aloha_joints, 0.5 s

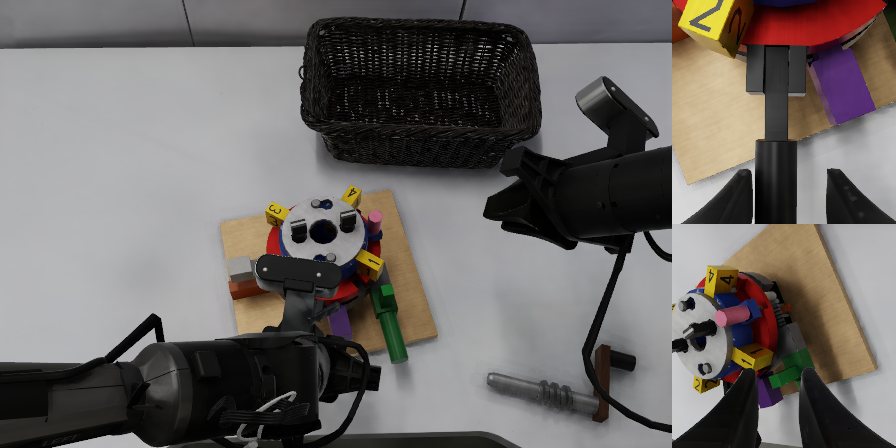R joints 15 74 -55 32 50 17, 282 -150 208, 34 52 -79, -19 -78 -59, 19. L joints -68 96 -53 30 44 -75, 188 30 86, 38 -7 -92, -17 -99 0, 30. Camera -9 9 698, 50 -1 -87, -1 -100 1
[-1.179, 1.668, -0.926, 0.520, 0.770, -1.315, 0.30, 0.270, 1.300, -0.956, 0.553, 0.870, 0.304, 0.19]

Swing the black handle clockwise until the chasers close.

[-1.167, 1.698, -0.910, 0.548, 0.733, -1.343, 0.31, 0.270, 1.300, -0.956, 0.553, 0.870, 0.304, 0.20]
